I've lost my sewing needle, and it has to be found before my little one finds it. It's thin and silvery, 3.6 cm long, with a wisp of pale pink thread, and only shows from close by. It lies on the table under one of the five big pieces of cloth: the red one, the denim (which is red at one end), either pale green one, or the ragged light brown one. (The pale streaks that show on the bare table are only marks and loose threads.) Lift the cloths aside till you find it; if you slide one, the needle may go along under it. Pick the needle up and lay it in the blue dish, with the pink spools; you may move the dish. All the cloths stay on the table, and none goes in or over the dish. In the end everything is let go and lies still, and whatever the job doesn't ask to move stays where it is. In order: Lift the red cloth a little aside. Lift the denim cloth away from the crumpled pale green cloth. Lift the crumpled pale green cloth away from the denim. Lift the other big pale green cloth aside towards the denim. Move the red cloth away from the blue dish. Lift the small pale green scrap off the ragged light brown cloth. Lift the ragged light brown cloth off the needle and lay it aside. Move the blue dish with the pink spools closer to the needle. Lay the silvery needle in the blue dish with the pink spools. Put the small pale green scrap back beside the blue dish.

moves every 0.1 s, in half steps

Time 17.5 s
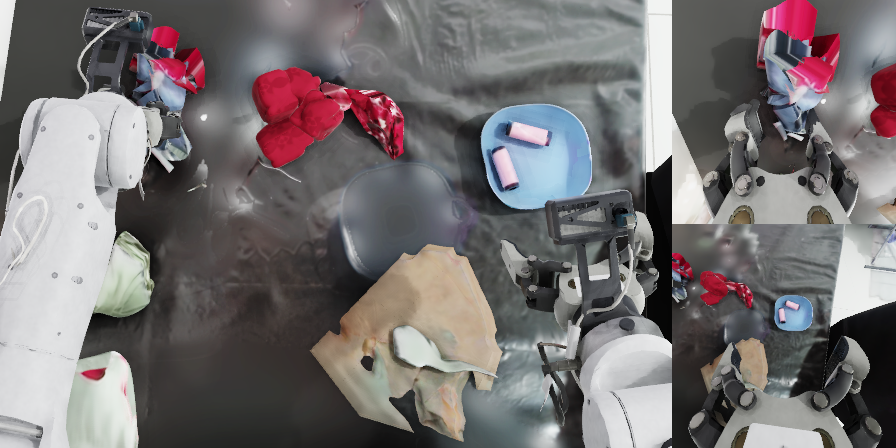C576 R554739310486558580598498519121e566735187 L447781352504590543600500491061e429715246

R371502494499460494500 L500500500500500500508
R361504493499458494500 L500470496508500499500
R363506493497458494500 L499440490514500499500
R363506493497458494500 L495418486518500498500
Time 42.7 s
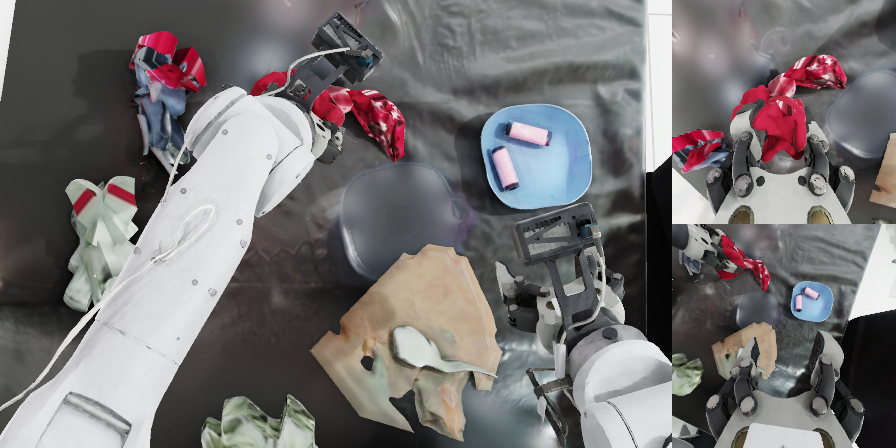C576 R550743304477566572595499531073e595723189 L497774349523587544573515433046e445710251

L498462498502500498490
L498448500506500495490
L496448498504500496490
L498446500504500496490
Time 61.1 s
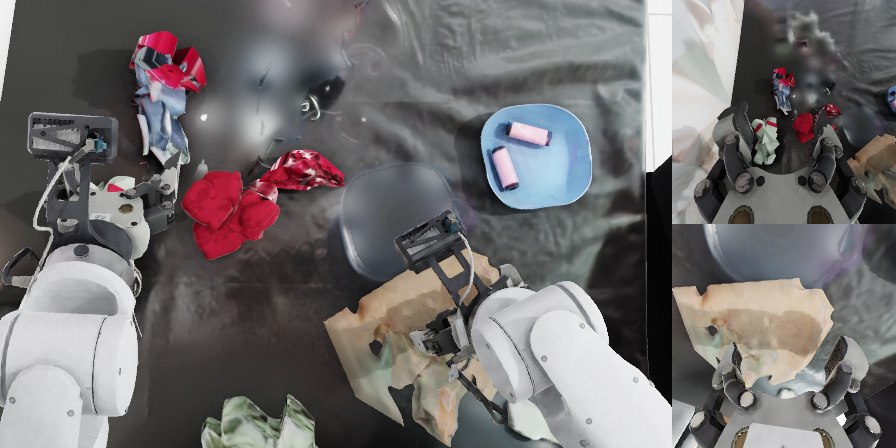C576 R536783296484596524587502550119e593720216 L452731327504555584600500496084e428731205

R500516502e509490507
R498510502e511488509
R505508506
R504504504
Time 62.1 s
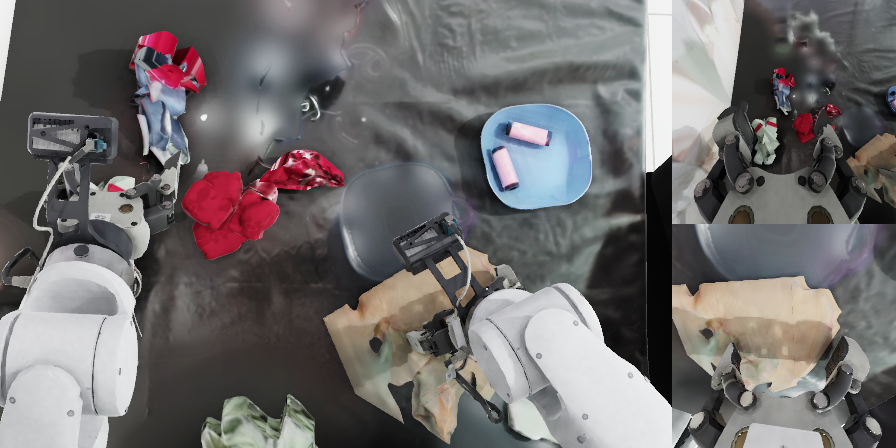C576 R535786296483595525587502550121e593719217 L452731327504555584600500496084e428731205

R504506498
R504504498
R504504498
R504506498
R504506498
R504504498
R504504498
R504504498
R504504498
R504504498
R504504498
R504504498
R499502494500500500490
R495500492500500500490
R493498489498500500480
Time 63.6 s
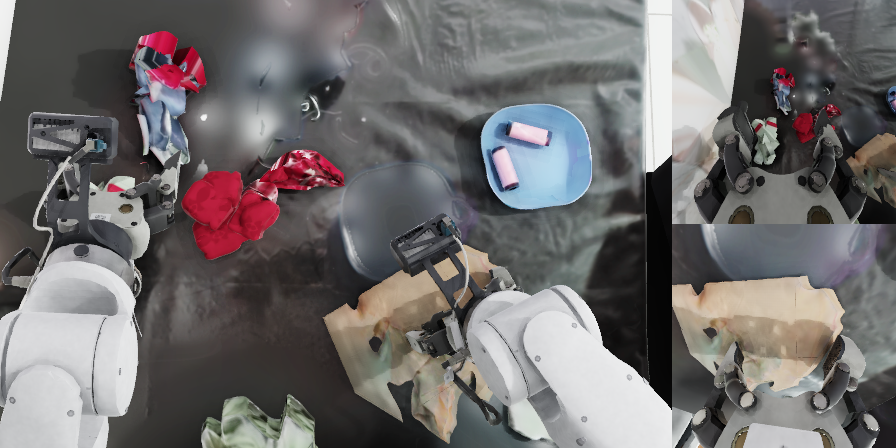C576 R534785296482595525587503550112e594719217 L452731327504555584600500496084e428731205

R493498489498500498484
R491498487500500498476
R484498483498500498480e507492507
R484500481498500500472e507490509
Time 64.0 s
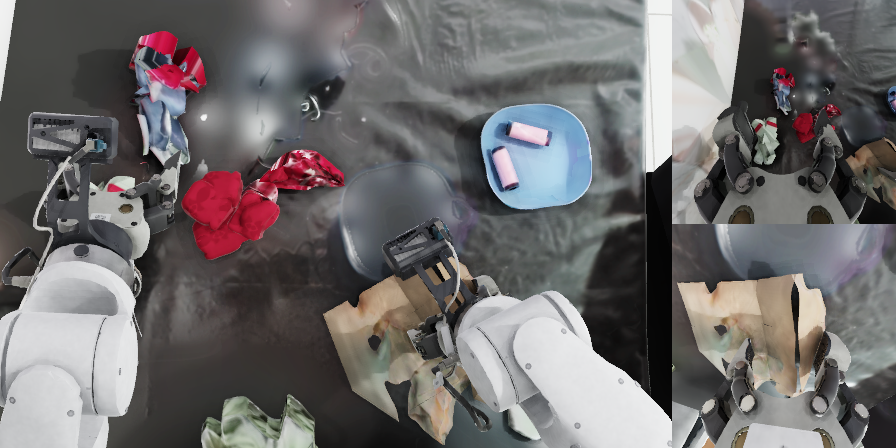C576 R532784294483595525587503549084e594719218 L452731327504555584600500496084e428731205

R486500483500498500481
R486500483500498498475
R489502485498498498483
R493504489498500498490
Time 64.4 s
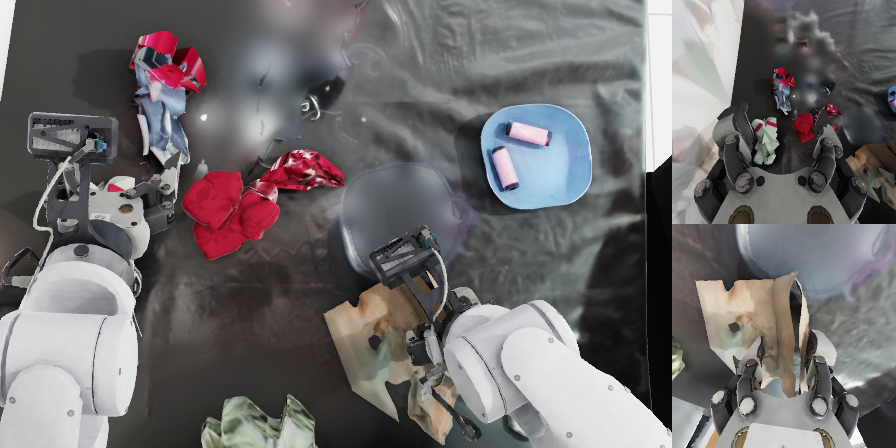C576 R529783292482595525587503550057e594718218 L452731327504555584600500496084e428731205

R501504494
R501504494
R501504494
R501504494
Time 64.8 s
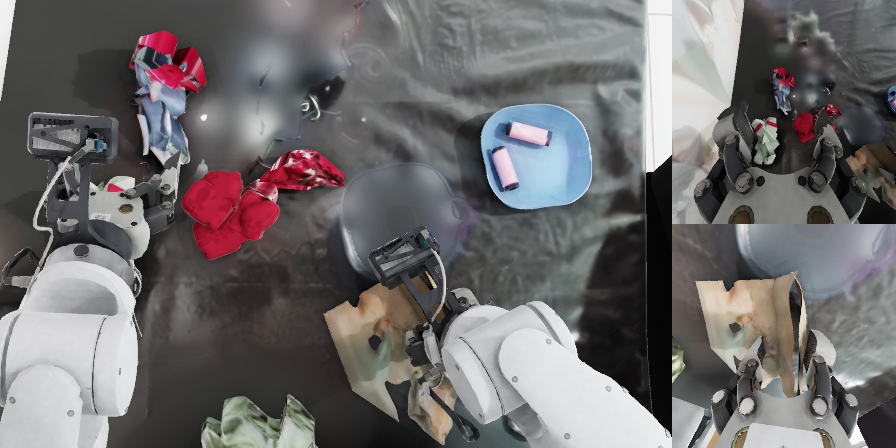C576 R529783292483595525587503549056e594718218 L452731327504555584600500496084e428731205

R501504494
R501504494
R501506494
R501506494
R501504494
R501504494
R501506494
R501506494
R504502496498498498481
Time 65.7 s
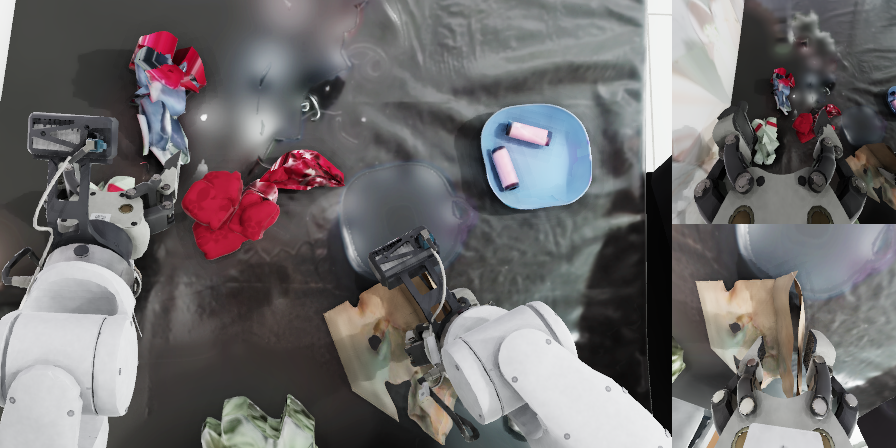C576 R529783292483595525587503550052e594718218 L452731327504555584600500496084e428731205

R508498497498498498481
R512496501500500498466
R514494503500502500475
R510496501500502500471e513488507
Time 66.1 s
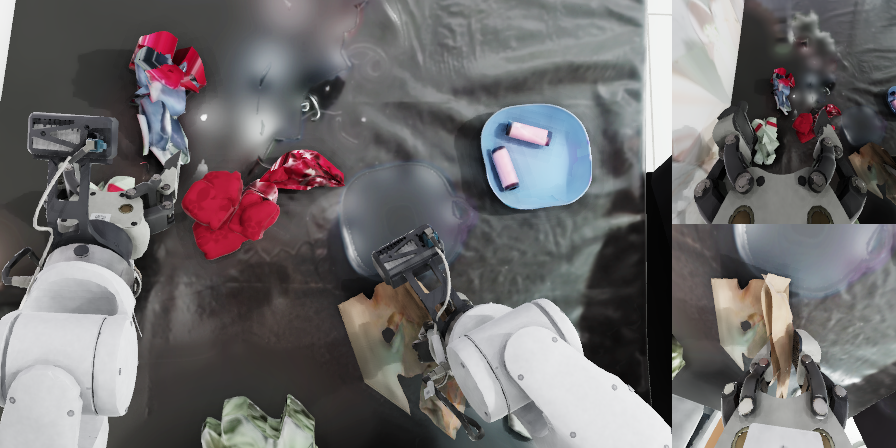C576 R530782292483595525587503549016e594718218 L452731327504555584600500496084e428731205

R504500500500500500481e509490507
R500500498500498498488
R498498498500498500490
R498498500500500500490
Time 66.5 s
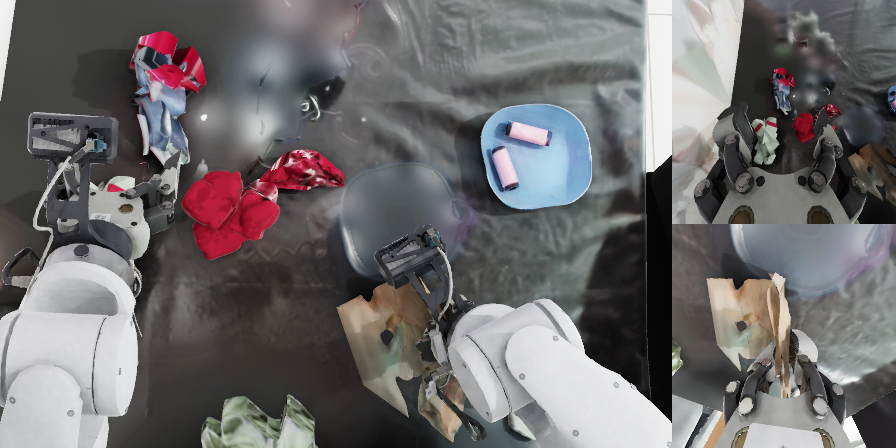C576 R531782292483595525587502550011e595717219 L452731327504555584600500496084e428731205

R498498500500500500490
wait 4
R494476501
R488452499502500502490
R482432506506500503490
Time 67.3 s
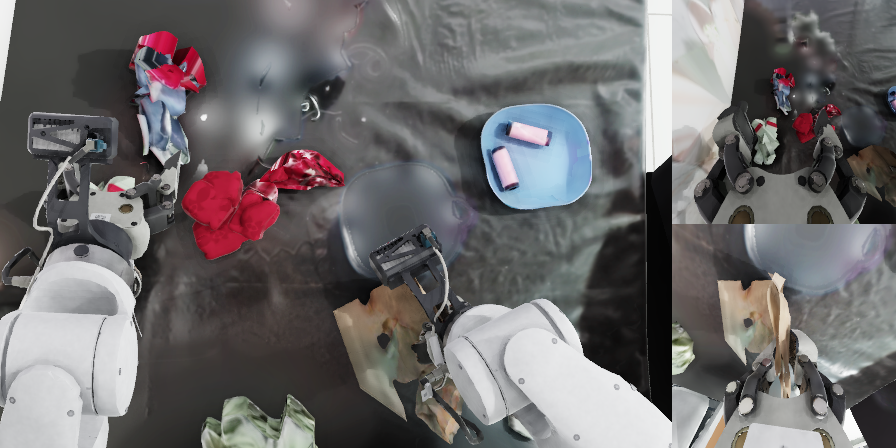C576 R529777291483595525587503550011e596715220 L452731327504555584600500496084e428731205

R485428508506500503490
R485426511508500503490e515470529
R485424513508500503490e517464534
R488420521510500501490
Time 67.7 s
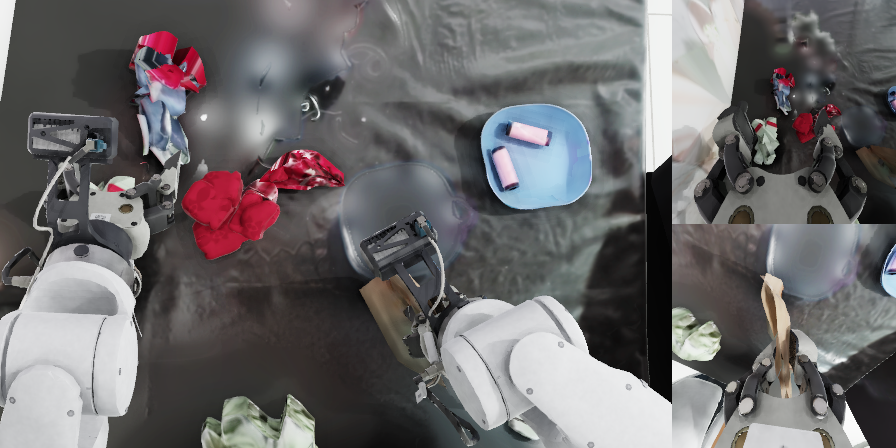C576 R525762292481594528587502550010e598711225 L452731327504555584600500496084e428731205

R484416526510500503490
R483414528513500505490
R483412532513500505490e510458539
R485428528511500505490e512452539
